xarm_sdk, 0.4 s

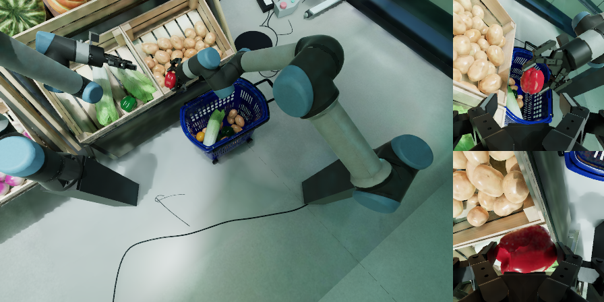R 425 210 605, 20 67 -72, -89 -18 -42, 73. L 422 347 707, 15 -81 -57, -68 -50 54, 81. Camera -221 -29 1475, 33 -1 -94, -1 -100 0
right.set_servo_cartesian([425.3, 209.8, 604.6, -149.6, 33.9, -60.6])
right.set_gripper_position(735)
left.set_servo_cartesian([422.4, 346.9, 706.7, 136.9, -38.4, -23.4])
left.set_gripper_position(806)

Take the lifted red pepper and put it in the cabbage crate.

right.set_servo_cartesian([428.9, 276.6, 656.4, -135.6, 45.3, -43.2])
right.set_gripper_position(334)
left.set_servo_cartesian([422.3, 346.9, 706.7, 136.9, -38.4, -23.3])
left.set_gripper_position(805)
